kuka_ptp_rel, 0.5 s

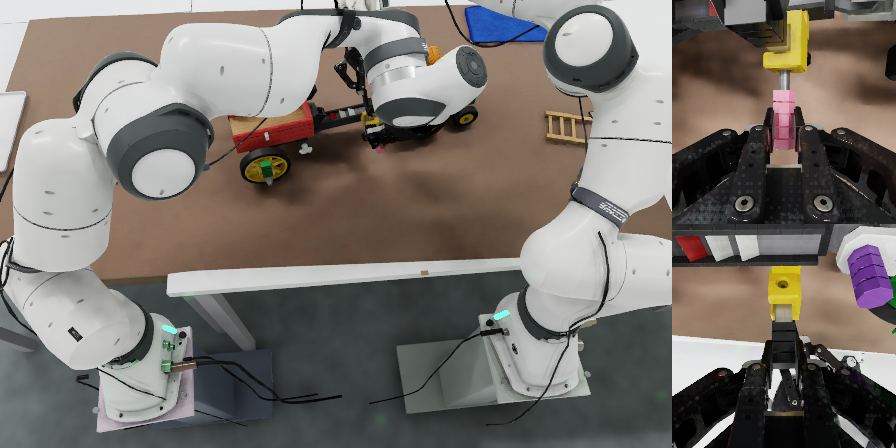R joints -11 53 65 -73 -22 68 42, 440 -99 145, -62 -14 -77, 22 -98 0, 21. L joints -54 32 -21 -88 35 104 -91, 372 -115 83, 27 32 -91, 23 -94 -26, 18. Camera -235 17 914, 44 -3 -90, -6 -100 0

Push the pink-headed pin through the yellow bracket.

R: GRIP(0.0)
L: PTP_REL {A1 0.42, A2 0.33, A3 0.26, A4 0.55, A5 0.13, A6 0.09, A7 0.70}
L: GRIP(0.0)
